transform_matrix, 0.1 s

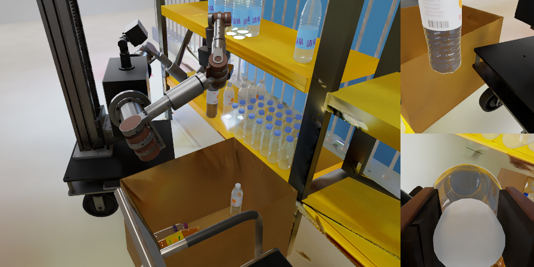R 362 11 740, 10 9 -99, 64 -77 0, 28. L 397 180 650, -44 -86 -24, -90 44 6, 72. Camera 109 -1308 1332, 11 82 -56, 99 -14 0
right matrix: 0.765 0.636 0.103 0.362 0.630 -0.772 0.087 0.011 0.135 -0.002 -0.991 0.740; gripper: 0.028
left matrix: -0.052 -0.897 -0.440 0.397 -0.246 0.438 -0.864 0.180 0.968 0.063 -0.244 0.650; gripper: 0.072

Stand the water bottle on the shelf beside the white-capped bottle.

right matrix: 0.750 0.652 0.109 0.358 0.646 -0.758 0.092 0.020 0.143 0.002 -0.990 0.740; gripper: 0.000
left matrix: -0.055 -0.891 -0.450 0.394 -0.239 0.449 -0.861 0.172 0.969 0.060 -0.238 0.651
